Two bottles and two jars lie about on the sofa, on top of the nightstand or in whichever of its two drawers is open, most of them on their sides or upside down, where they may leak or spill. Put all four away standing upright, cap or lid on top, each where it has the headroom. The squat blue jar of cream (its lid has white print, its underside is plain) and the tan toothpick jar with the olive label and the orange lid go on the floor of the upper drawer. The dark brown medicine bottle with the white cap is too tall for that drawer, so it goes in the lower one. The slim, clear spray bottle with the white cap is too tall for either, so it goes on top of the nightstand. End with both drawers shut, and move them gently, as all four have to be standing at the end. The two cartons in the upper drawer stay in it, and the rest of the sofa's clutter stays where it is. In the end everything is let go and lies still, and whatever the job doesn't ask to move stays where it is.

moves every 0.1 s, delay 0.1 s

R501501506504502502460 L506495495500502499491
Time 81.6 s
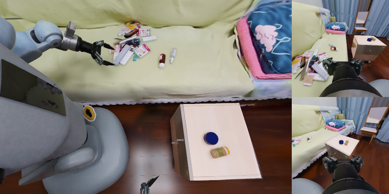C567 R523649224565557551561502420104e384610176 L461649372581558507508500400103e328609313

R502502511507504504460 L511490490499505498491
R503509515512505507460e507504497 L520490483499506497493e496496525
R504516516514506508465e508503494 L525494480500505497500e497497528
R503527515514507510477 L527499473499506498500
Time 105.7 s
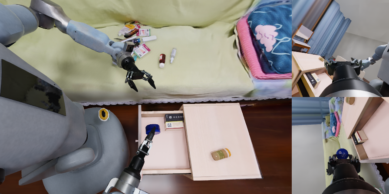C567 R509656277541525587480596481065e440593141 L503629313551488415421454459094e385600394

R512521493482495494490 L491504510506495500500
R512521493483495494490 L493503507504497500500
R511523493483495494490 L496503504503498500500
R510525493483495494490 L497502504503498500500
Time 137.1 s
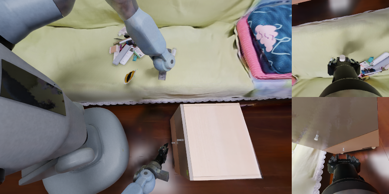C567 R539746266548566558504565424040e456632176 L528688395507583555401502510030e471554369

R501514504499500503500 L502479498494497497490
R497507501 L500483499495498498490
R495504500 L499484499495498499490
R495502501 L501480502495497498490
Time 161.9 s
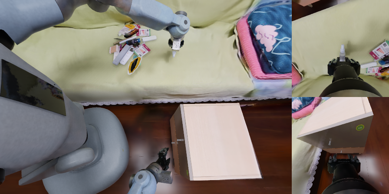C567 R535720254546579540512539409060e458615157 L551682419514591540402506520028e459572381

R496501501 L501479503495497498490
R497501500 L502482501496497498490
R497501500 L500486501497498498490
R497502500 L501489500497498499490
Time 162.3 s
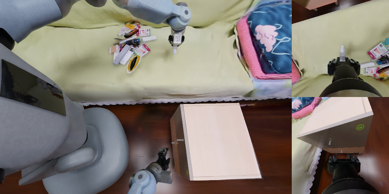C567 R535720254546579540512539409060e458615157 L551676419514593535402509516028e457570383

R497502500 L501491501497498499490
R497501500 L501491502
R497501500 L501491501498499499490
R497502500 L500491501
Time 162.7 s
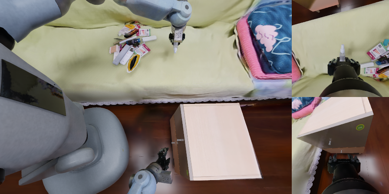C567 R535720254546579540512539409060e458615157 L551673419514594532402510515028e456568384

R497502500 L501491501498499499490
R497501500 L500494501
R497501500 L500497502
R497502500 L500498501
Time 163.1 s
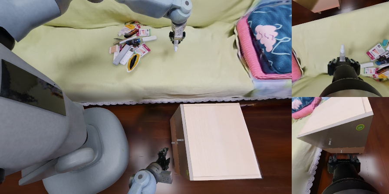C567 R535720254546579540512539409060e458615157 L551671419515594531402511514028e456567385

R497502500 L500498501
R497501500
R497501500
R497502500
R497502500
R497501500
R497501500
R497502500
R497502500
R497501500
R497501500 L502497494497498499490
R497502500 L504493489494497498490
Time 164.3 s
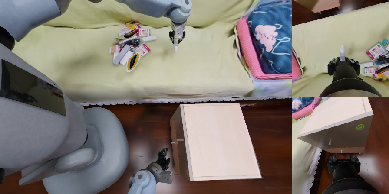C567 R535720254546579540512539409060e458615157 L551671418515594529401512512028e455567385

R497502500 L507491482490494495490
R497501500 L509492476486492494490
R497501500 L510494471485493495490
R497502500 L511495468486493495490
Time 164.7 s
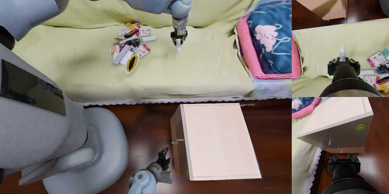C567 R535720254546579540512539409060e458615157 L554667409520597514402520500028e454567387

R497502500 L510497468488493496490
R497501500 L509498467489494496490
R497501500 L509498466490495497490
R497502500 L509498466490495497490
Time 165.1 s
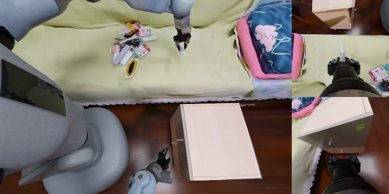C567 R535720254546579540512539409060e458615157 L558665396525597500404524488028e453569387

R497502500 L510498466490495497490e497513500
R497502500 L510499465490496497490e497515500
R497501500 L509500465490496497490
R497501500 L509500465491495497490
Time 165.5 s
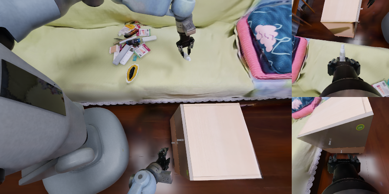C567 R535720254546579540512539409060e458615157 L563664382529595488406526478028e452573387

R497501500 L509500465491495498490
R498501500 L508500465491496498490
R498501500 L509500465491496497490
L509500463491497497490
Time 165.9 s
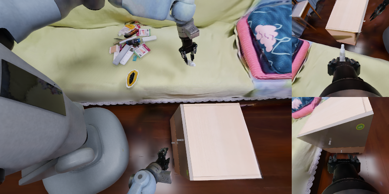C567 R535720254546579540512539409060e458615157 L566663369534592479409526468028e452576386

L509500463491497498490
L509500463492496498490
L509500463492496498490e500519494
L508501462491497498490e500521493
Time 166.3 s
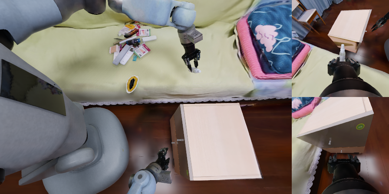C567 R534720255546579540512539409060e458615157 L570663356539587471412525459028e452580385

L509501462490496498490
L509501463490496498490
L508501463491496497490
L508502463491496497490
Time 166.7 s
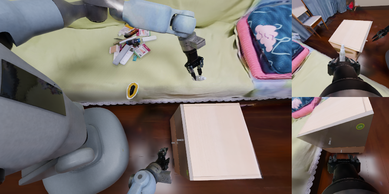C567 R534720254546579540512539409060e458615157 L574662342544581462416522451028e452587382

L507502462490496498490
L507502462490496498490
L507502463489496498490
L507503462489496498490
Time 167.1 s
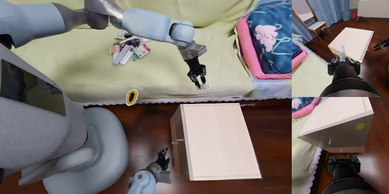C567 R534720254546579540512539409060e458615157 L578662328549573454420518443028e452594379

L508504463489495497490e497527485
L507504462488495497490e496529483
L506505462486495497490
L507505463485495497490
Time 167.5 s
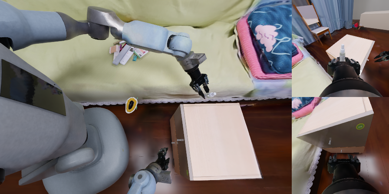C567 R534720254546579540512539409060e458615157 L581662314557562446425511434028e450604374

L506507466484494497490
L506509468483493496490
L503514475490495498490
L501517480496498500490
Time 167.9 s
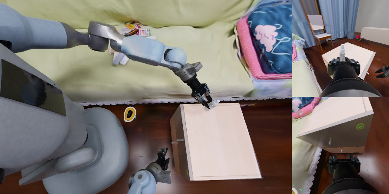C567 R534720254546579540512539409060e458615157 L584666303564548440431501427028e449613367

L502517489
L501521496
L499521500
L498516498
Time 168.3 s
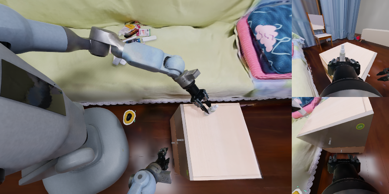C567 R534720254546579540512539409060e458615157 L585672301565547440432500427028e449616364

L499509497
L499506497
L499504497500501500532
L498503496500501500532
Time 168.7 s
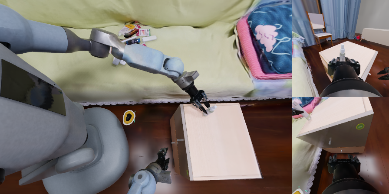C567 R534720254546579540512539409060e458615157 L585673301564547440432500427029e449616363

L499502497500500501528
L499502497500500501510
L499502497
L499501497
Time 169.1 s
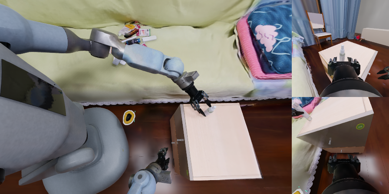C567 R534720254546579540512539409060e458615157 L584674301564548440432500427058e449616363

L499501497
L499501497
L496492501
L493483504
L487466513
L482453517
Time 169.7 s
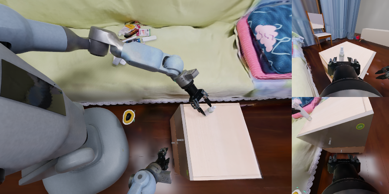C567 R534720254546579540512539409060e458615157 L581668302563548440432499427058e446615368

L481445518
L481444515
L488465508
L496486501
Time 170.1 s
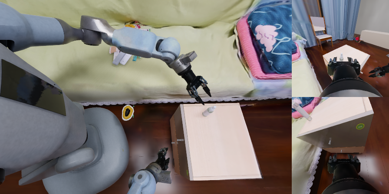C567 R534720254546579540512539409060e458615157 L575648310564547440432500427058e439611377

L498501497
L499503499
L499503499
L499502499
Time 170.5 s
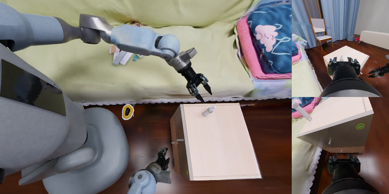C567 R534720254546579540512539409060e458615157 L575648309564547440431500427058e438610378

hold
hold
hold
hold
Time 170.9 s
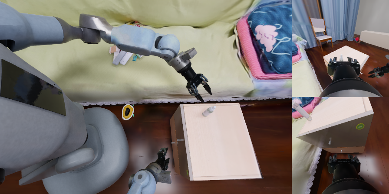C567 R534720254546579540512539409060e458615157 L575648309564547440431500427058e438610378

hold
hold
hold
hold
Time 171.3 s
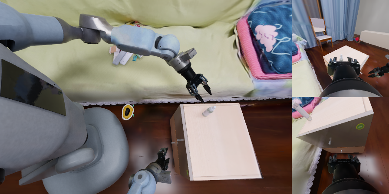C567 R534720254546579540512539409060e458615157 L574648309564548440431500427058e438610378

hold
hold
hold
hold
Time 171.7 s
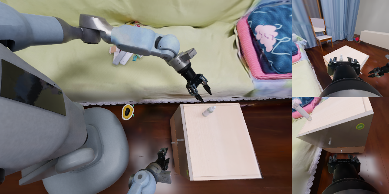C567 R534720254546579540512539409060e458615157 L574649309564548440431500427058e438610378

done
